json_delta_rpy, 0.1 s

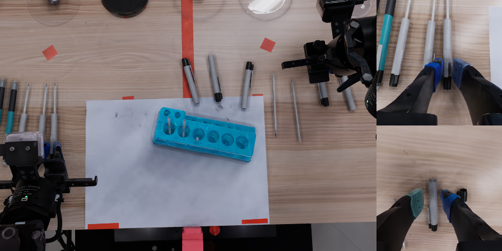R 338 -223 13, 10 0 -100, 10 -99 1, 19. L 221 223 12, 71 0 -71, 0 -100 -1, 10. Camera 157 8 698, 13 -1 -99, -3 -100 0

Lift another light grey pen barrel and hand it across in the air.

{"right": {"rotation": {"roll": 0.1, "pitch": 0.0, "yaw": 0.1}, "grip": 0.00}, "left": {"position": {"x": -0.4, "y": 0.1, "z": 0.2}, "grip": 0.24}}
